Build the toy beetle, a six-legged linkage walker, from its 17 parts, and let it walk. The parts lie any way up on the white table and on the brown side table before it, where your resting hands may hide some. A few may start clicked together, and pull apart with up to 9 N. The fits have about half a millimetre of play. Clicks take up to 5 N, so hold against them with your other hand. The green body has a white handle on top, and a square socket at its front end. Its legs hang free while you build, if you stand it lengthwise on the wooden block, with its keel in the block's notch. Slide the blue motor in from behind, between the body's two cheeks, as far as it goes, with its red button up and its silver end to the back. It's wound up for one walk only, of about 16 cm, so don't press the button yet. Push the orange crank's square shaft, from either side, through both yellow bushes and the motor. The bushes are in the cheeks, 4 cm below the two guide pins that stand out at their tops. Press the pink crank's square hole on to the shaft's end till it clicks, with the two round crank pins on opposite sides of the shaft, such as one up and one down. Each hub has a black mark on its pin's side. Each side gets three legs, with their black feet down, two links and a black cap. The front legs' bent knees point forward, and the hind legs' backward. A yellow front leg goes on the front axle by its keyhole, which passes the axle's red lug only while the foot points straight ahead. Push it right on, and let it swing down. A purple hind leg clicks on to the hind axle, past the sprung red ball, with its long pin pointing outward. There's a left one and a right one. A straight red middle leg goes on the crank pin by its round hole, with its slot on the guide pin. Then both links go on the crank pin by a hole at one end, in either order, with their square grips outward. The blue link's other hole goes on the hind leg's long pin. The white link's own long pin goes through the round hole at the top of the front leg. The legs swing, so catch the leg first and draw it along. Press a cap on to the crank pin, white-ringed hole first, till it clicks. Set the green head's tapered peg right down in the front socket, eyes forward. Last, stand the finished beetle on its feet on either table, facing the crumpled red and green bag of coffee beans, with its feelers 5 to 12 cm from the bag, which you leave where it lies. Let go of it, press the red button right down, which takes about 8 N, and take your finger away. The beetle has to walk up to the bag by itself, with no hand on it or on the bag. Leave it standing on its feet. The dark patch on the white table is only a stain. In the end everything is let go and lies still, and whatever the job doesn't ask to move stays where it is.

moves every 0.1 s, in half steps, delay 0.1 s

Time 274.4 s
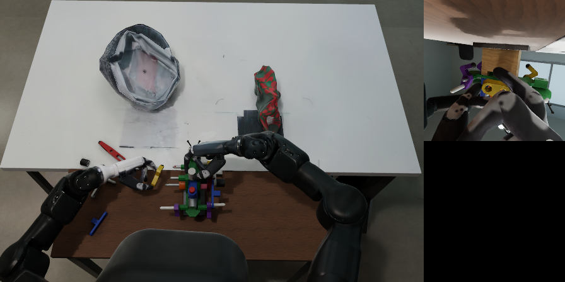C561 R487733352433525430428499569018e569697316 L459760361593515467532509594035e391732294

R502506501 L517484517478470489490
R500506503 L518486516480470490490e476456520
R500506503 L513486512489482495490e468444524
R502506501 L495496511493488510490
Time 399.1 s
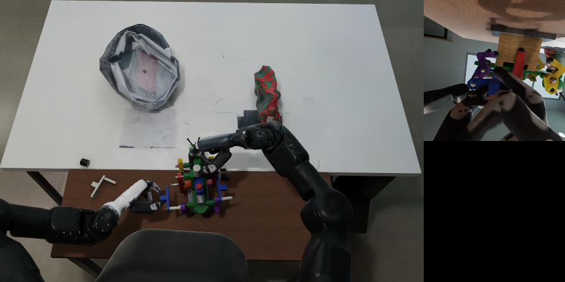C561 R490732355440523424421497562020e563704317 L466752344598517507491514599013e384693308

R502502501 L505494511494502501490
R503504500 L504496505
R503504500 L500498503e505490506
R503502500 Le507490505
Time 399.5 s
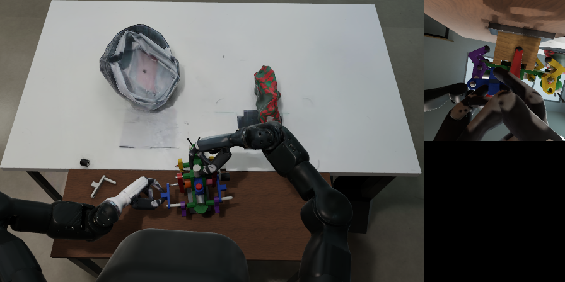C561 R490732355440523424421497562020e563704317 L467752345598518506491516598013e386690310

R504502501
R503504500
R502504501
R503504500
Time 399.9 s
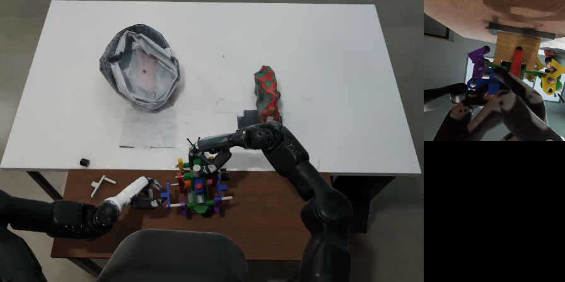C561 R490732355440523424421497562020e563704317 L467752345598518505492517598013e386688310

R503504500
R503504500 L504498501
R502502501 L509496501500498500490
R503504500 L512498501
R503504500 L510500500
R503504500 L511502498e520488514
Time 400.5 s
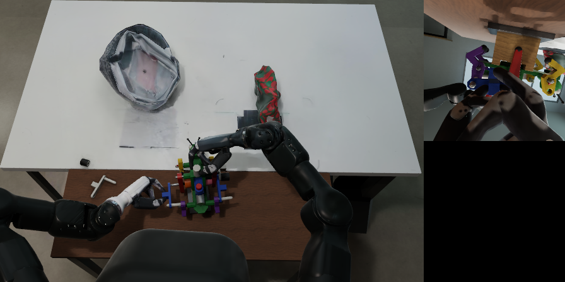C561 R490732355440523424421497562020e563704317 L468752346598518506490517598013e387688311

R503502500 L510504500e521486515
R502502501 L508502499
R502504501 L504500498
R503504500
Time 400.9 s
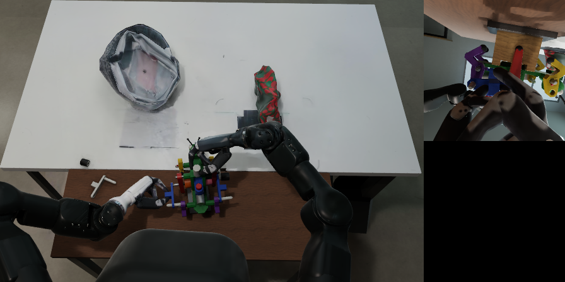C561 R490732355440523424421497562020e563704317 L470752346598518506491516598013e390687313

R503502500
L500502497
R503504500
R503504500
hold
R502502501 L503502500500504500490
R502502501 L507502500500506500490
L511500498500502497490
L511500498500498493490
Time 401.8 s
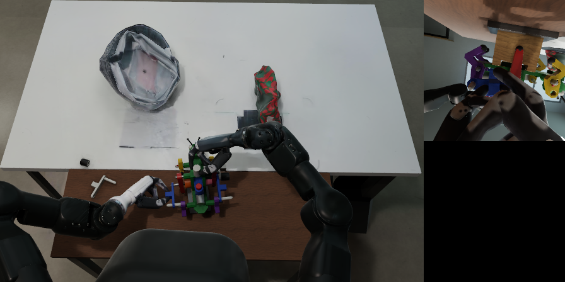C561 R490732355440523424421497562020e563704317 L470752346598518505492517598013e390687313

L512500501501494496490
L513500499499494502490e521498512
R502502501 L517498497499498504490e526488516
L520496497500504507490
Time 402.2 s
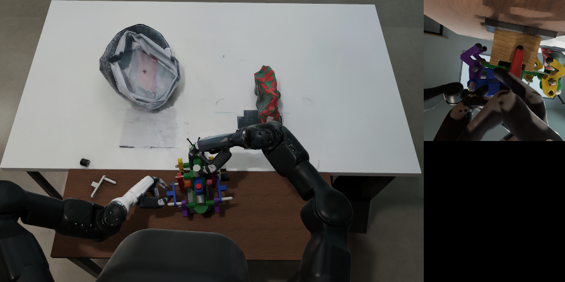C561 R490732355440523424421497562020e563704317 L471752347598517510487517598013e392688314

L522496496499508504490
L524498497499512502490
L527498497501512496490
L528498495501510491490
